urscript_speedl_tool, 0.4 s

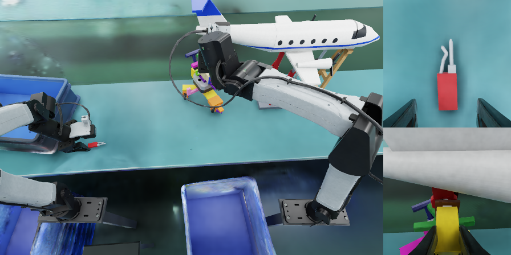R 62 429 522, -6 34 94, 100 3 5, 20. L -404 682 323, 34 94 9, 22 2 -98, 52. Camera 714, -1 87 49, 100 1 0

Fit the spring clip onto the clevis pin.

speedl(in_tool([0.000, 0.000, 0.000, 0.00, 0.00, 0.00]), a=5) # right
rq_move(211) # right
speedl(in_tool([0.002, -0.003, 0.027, 0.00, 0.00, 0.00]), a=5) # left
rq_move(120) # left
